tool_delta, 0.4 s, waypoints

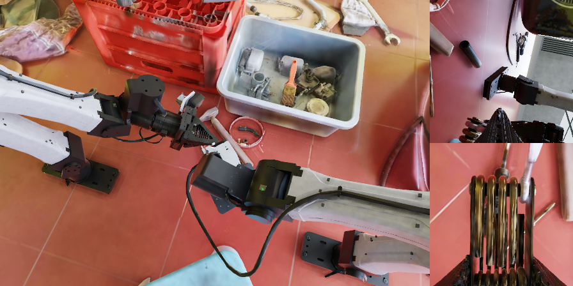R 29 617 175, -19 91 37, 87 -1 49, 40. L -1 589 273, 92 33 -21, 34 -94 3, 0. Camera 728, 1 91 41, 100 -1 0

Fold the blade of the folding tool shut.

R499500500500500500460 L472510521500500500500
